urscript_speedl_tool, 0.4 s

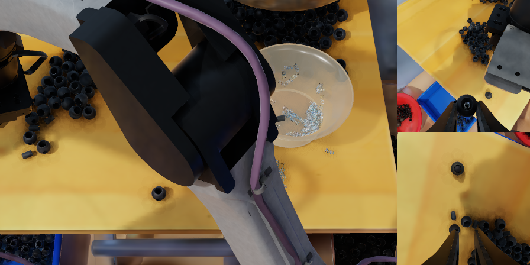R -236 664 409, -19 98 2, -33 -8 94, 13. L -364 558 390, 58 62 53, 67 1 -75, 16. Camera 755, 0 87 50, 100 0 0

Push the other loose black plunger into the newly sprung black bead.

speedl(in_tool([0.004, 0.001, 0.097, 0.04, -0.12, -0.12]), a=5) # right
rq_move(215) # right
speedl(in_tool([0.000, 0.001, -0.001, 0.00, 0.00, -0.01]), a=5) # left
rq_move(255) # left
